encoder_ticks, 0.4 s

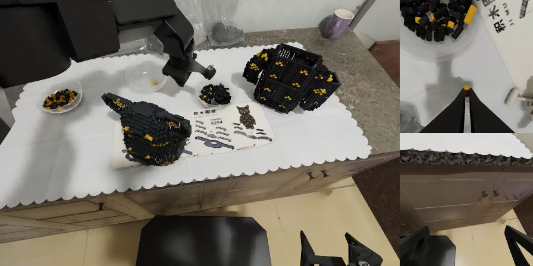R joints 60 7 -8 -119 -2 -3 2, 219 -285 -1, 85 -12 -52, -3 -98 17, 99. L joints 78 -14 -96 53 43 -64 -50, 651 91 78, 10 5 -99, -93 37 -7, 5. Torso joints 95. Base. Camera 218 26 502, 50 0 -87, 2 -100 1
2729,2128,1960,694,2025,2011,2067,99,2931,1892,956,2653,2535,1324,1477,5,95,0,0,2048

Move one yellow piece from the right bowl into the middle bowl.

2729,2128,1960,694,2025,2011,2067,99,2931,1789,980,2646,2480,1366,1549,1,95,0,0,2048
